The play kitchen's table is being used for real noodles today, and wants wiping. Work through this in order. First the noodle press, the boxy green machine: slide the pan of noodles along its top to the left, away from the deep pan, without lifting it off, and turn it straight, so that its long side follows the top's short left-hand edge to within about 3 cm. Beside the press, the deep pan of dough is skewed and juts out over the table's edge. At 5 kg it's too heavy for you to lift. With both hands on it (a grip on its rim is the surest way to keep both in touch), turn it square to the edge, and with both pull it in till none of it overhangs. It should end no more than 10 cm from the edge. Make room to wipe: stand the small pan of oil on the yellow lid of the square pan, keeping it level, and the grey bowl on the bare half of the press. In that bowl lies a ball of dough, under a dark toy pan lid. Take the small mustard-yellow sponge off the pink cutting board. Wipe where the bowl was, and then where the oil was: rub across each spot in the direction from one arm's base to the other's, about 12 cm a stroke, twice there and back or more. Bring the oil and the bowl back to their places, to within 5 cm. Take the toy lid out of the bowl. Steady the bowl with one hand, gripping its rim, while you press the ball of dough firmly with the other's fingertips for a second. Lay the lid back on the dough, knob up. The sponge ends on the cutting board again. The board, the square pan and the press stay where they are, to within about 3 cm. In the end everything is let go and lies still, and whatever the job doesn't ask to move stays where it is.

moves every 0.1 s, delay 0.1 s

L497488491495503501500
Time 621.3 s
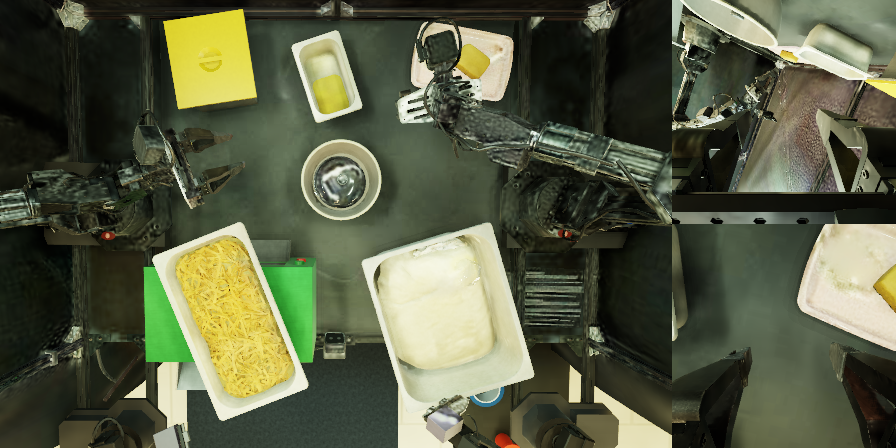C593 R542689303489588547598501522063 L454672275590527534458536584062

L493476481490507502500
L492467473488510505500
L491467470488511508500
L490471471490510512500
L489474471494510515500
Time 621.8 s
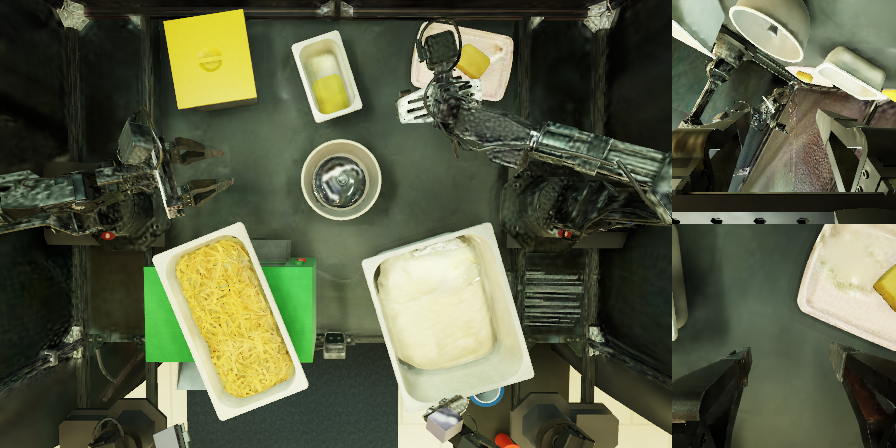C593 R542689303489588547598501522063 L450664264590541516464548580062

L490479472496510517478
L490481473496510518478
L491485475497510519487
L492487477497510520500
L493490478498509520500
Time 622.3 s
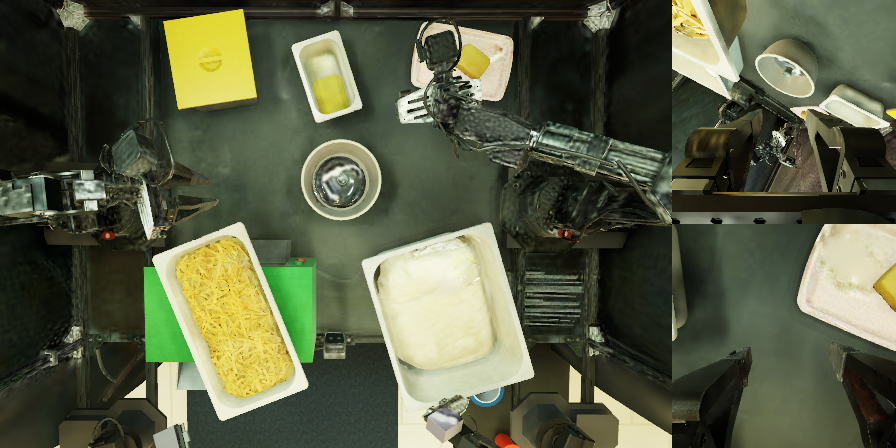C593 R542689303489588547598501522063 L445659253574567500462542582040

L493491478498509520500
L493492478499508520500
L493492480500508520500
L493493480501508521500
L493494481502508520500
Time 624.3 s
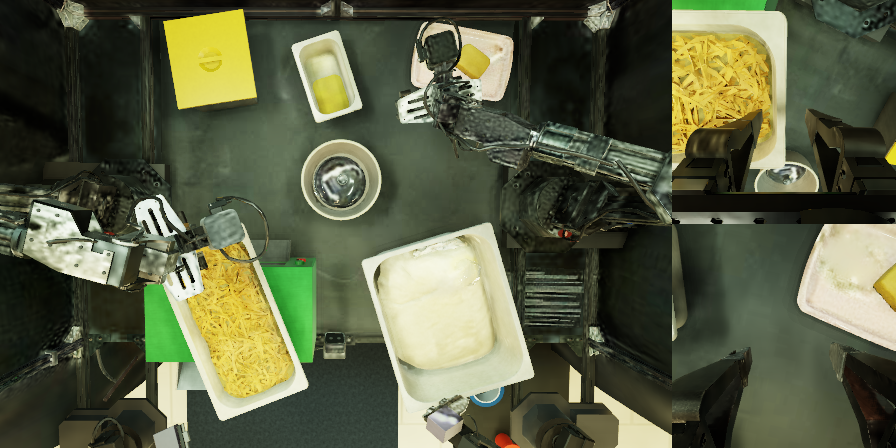C593 R542689303489588547598501522063 L436659234497600501466498594040

L501494498
L500494498
L500496499
L500497499
L500497500
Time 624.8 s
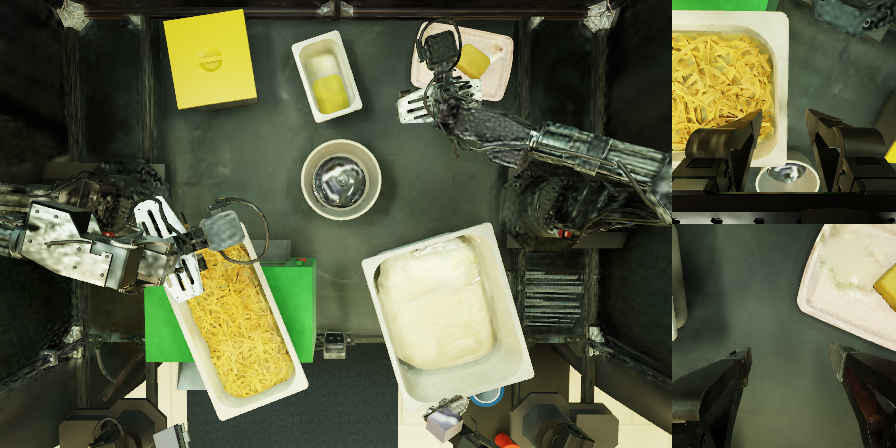C593 R542689303489588547598501522063 L437658233498600501466498594040

L500498500
hold
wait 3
L500508500
L500515500
L499517501
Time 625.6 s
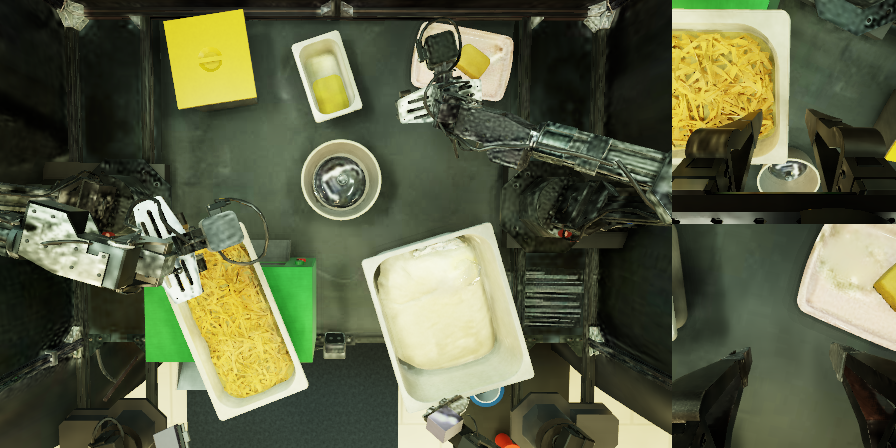C593 R542689303489588547598501522063 L437658233499600501466499594040

L498516500
L498515500
L498514500
L498513500
L497513501
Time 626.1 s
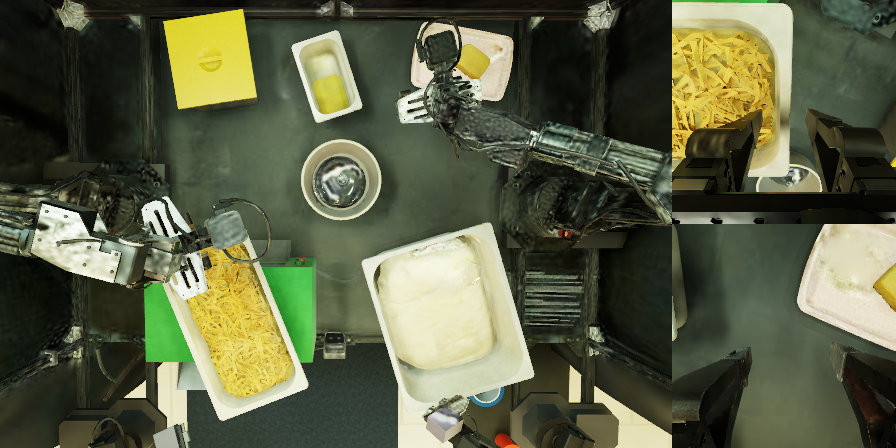C593 R542689303489588547598501522063 L437664233500600500466500594040

L498513501
L498513501
L498510500
L498508501500500501484
L498506501500500502484
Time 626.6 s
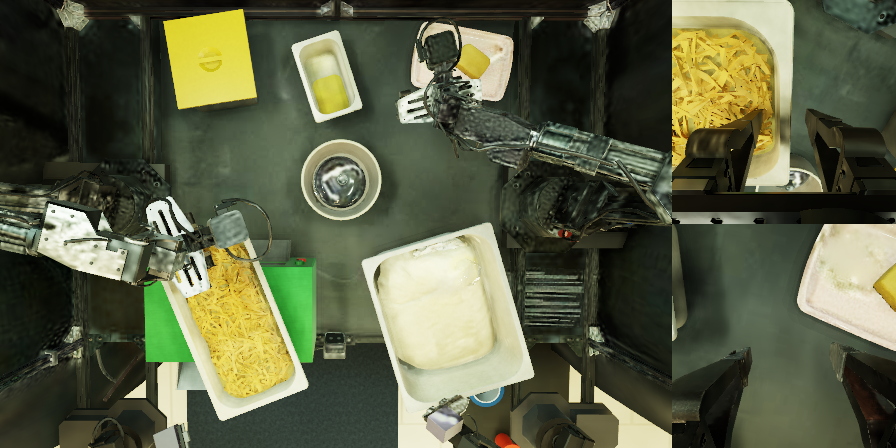C593 R542689303489588547598501522063 L437666233500600500466500594034

L498505500500500502491
L497505501
L498504500
L498504500
L499503501501500501475
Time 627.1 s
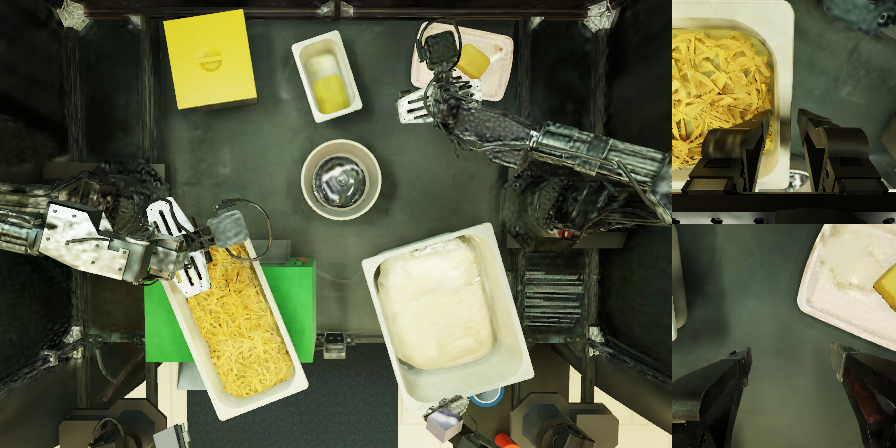C593 R542689303489588547598501522063 L437667233499600500465500594025

L499502501501500500475
L499501501500500500489
L500501501500500500489
L499501501501500500489
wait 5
L499501501
L499501501
hold
L497501502500501500490
L495500502500503500490
L492500502500506501490
L489500503501508501490
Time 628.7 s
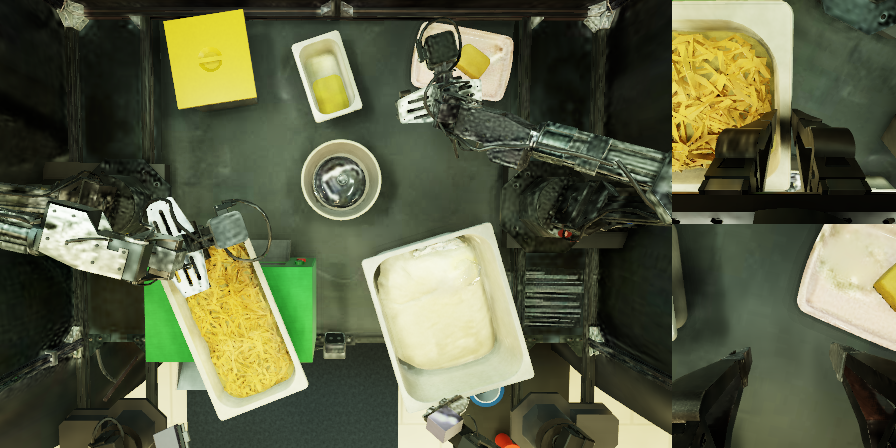C593 R542689303489588547598501522063 L436667233500600500467500594012

L487500503501511501490
L485500503501513501490
L485500502501514501490
L484500500501514501490
L484500499501515501490
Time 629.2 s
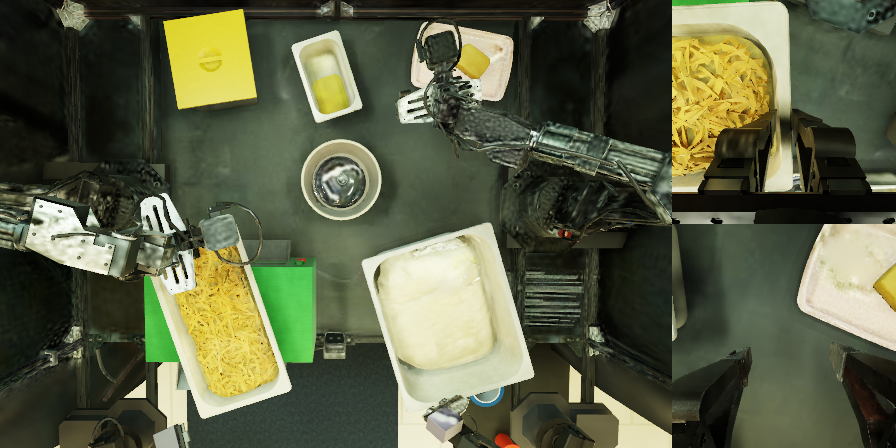C593 R542689303489588547598501522063 L432667234500600500478500598013

L484500498501516501490
L484500498501515501490
L486500498500514501490
L489500498500511501490
L489500497500511502490
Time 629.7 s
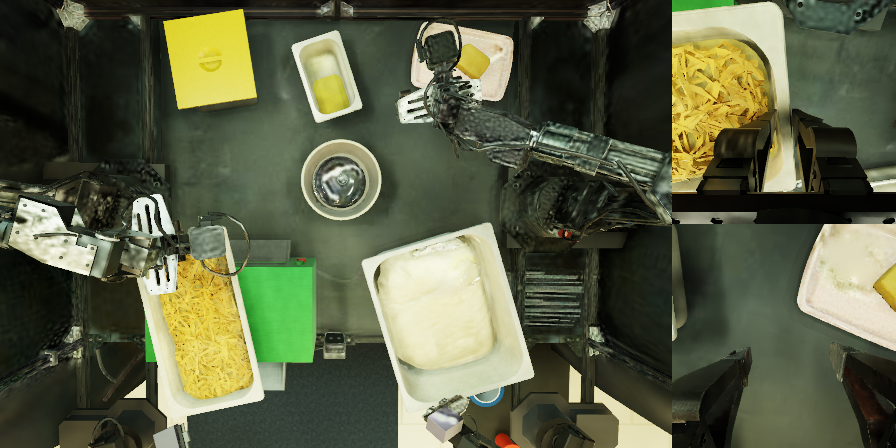C593 R542689303489588547598501522063 L427667235501600500493500600013

L489500497501511501490
L491500497501510501490
L491500497500510501490
L491500497500510501490
L493500498500509501490
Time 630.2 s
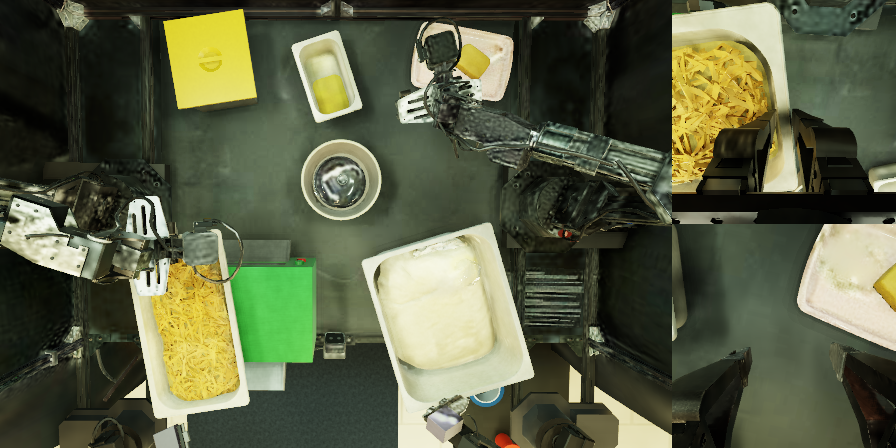C593 R542689303489588547598501522063 L425667234500600500500500600014

L495500497500507501490
L496500498501506501490
L496499498501505501490
L496499498501505501490
L497500498500505501490
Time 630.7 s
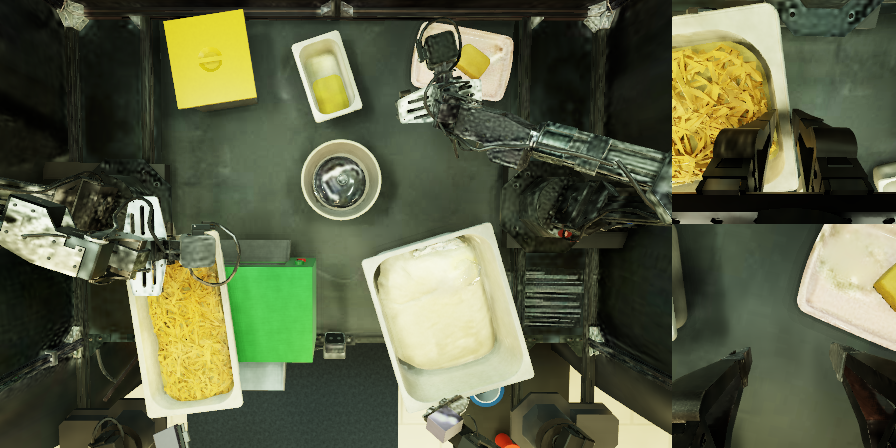C593 R542689303489588547598501522063 L424668234500600501503499600014

L498500498500504501490
hold
hold
hold
hold
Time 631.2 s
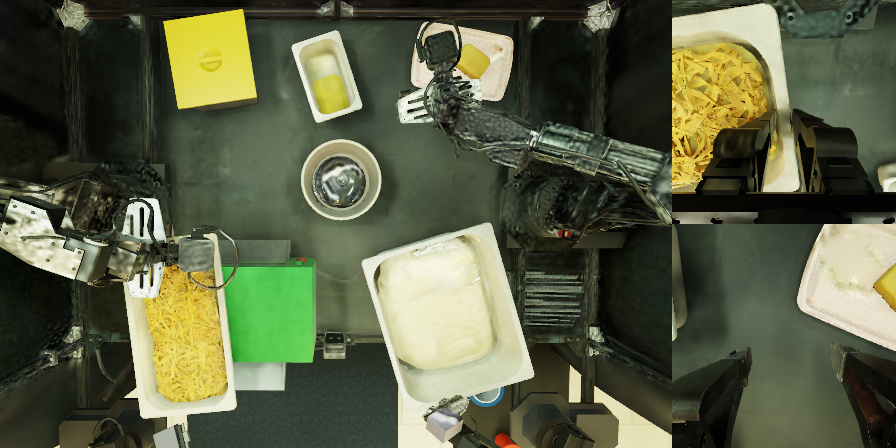C593 R542689303489588547598501522063 L423668234499600501507499600014

hold
L501500500500502500490
L500500500500505500490
L500500500500506500490
L500500500500507500490
L500500500500505500490
L500500500500504499490
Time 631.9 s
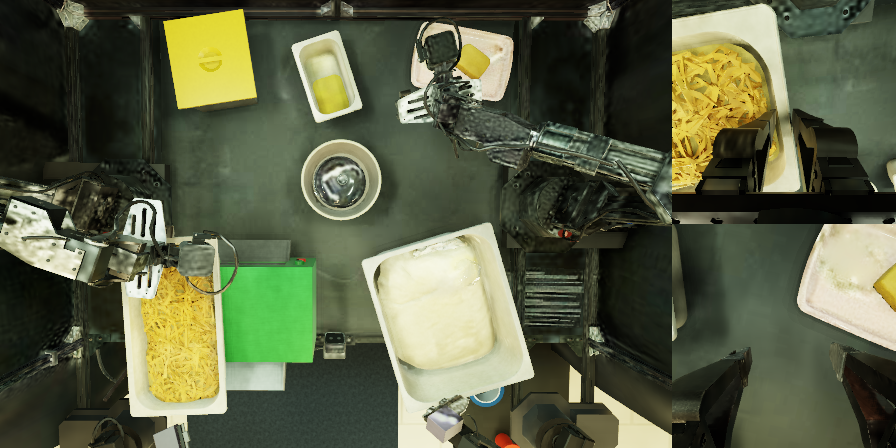C593 R542689303489588547598501522063 L423668234499600501514500599014

L501500500
hold
hold
hold
R504497488499500500500 L500500501500500500520
R509494477497500499500 L500499500500500500520
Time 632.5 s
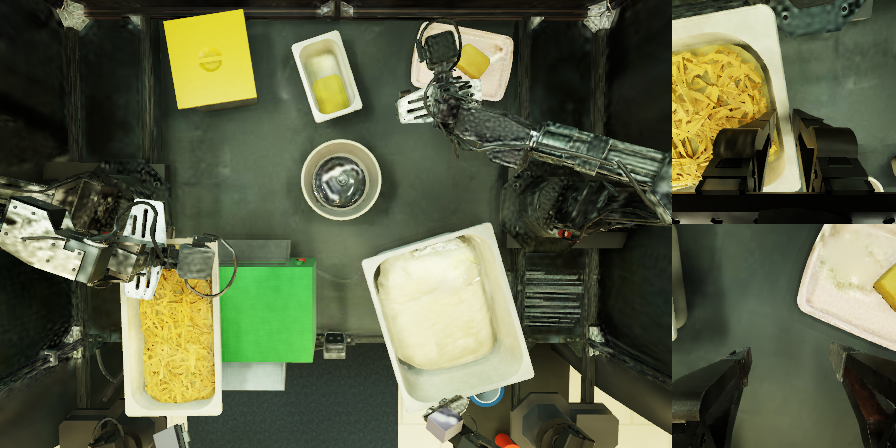C593 R543690303489588547598501522063 L423668233499600501518500598016

R511490469496499499500 L500498500500498500516
R511489467496499500500 L501498501
R511490467497499500500 L502483501
R511491468497499499500 L503468501500497499500
R508494477 L504470500499497499500
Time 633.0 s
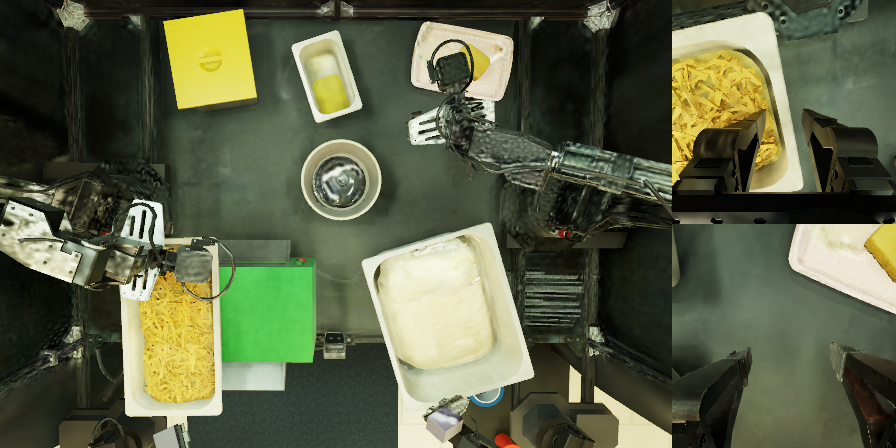C593 R548686289491591541598500522063 L423663233498600502520499598033

R509494477497499499500 L513473499499496497500
R511493473497499499500 L522473498499495496500
R512491467496499499500 L531481498499493495500
R512491466496499499500 L536489499500492494500
R513491466496499499500 L539496500500492494500
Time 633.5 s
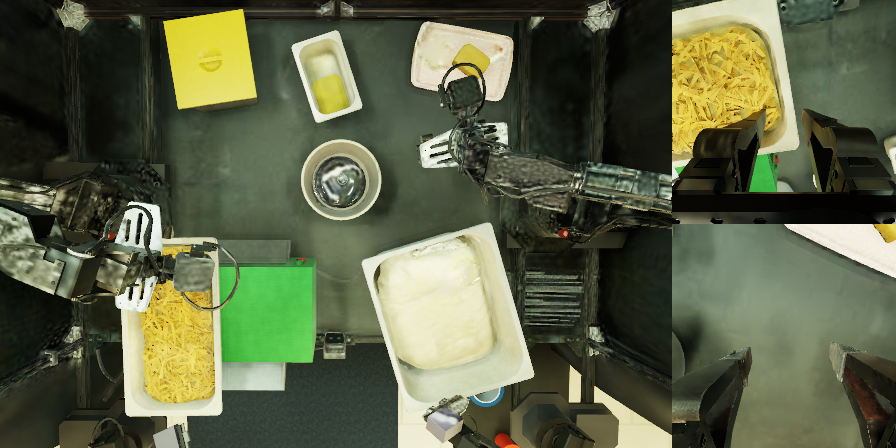C593 R552683277492593537597499522063 L431655232502600502518498598033

R513492467496499499500 L539499499499492493500
R513492467496499499500 L539500499499492493500
R513493467496499498500 L540501499499492493500
R513493466496499498484 L540501500499492493500
R514493467496499498484 L540501500499491493500
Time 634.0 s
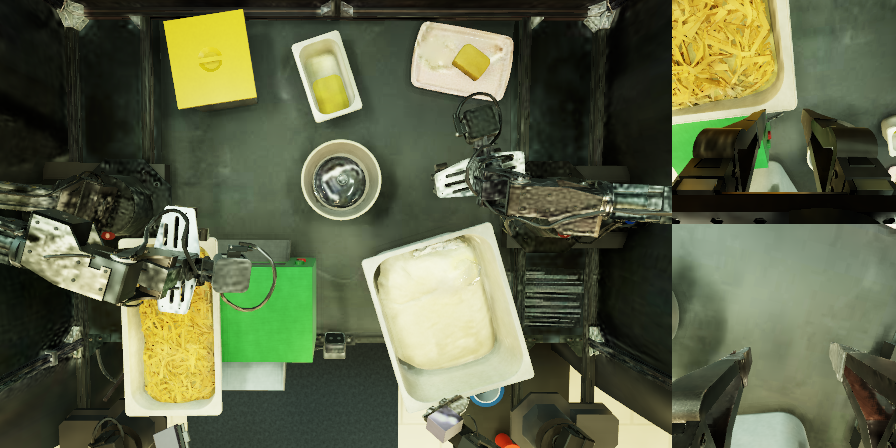C593 R557679263493595531597499523056 L446657230509600502512497599033

R514493467496499498491 L540501501499491493500
R513493467496499498500 L539501501499492493500
R514494467496499498500 L539501501499492492513
R513494467496499499500 L540501501499492492513
R513495467497499498500 L540501501499492492507
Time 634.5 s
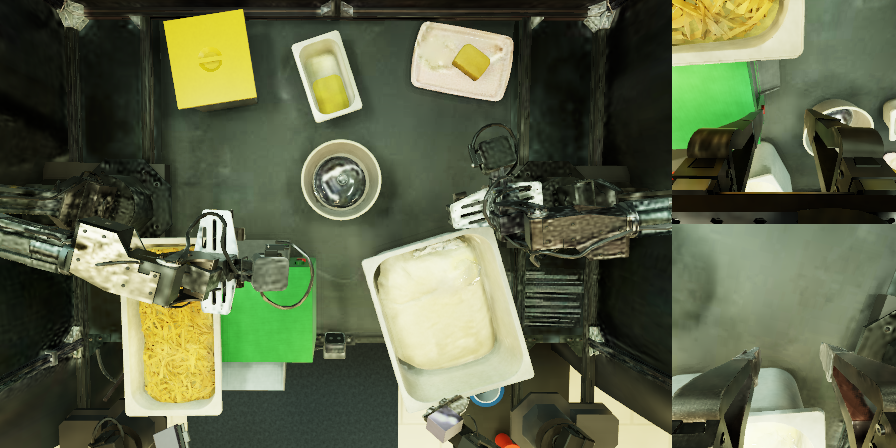C593 R563676249495597525597499523048 L460661229516599503506496600045

R513495467497499498500 L540501502499491492500
R512495467496498498500 L540500502499491492500
R511495466496498499500 L540500502499492492500
R510495466496499499500 L540500503499492492500
R510495465496499499500 L540500503499492492500
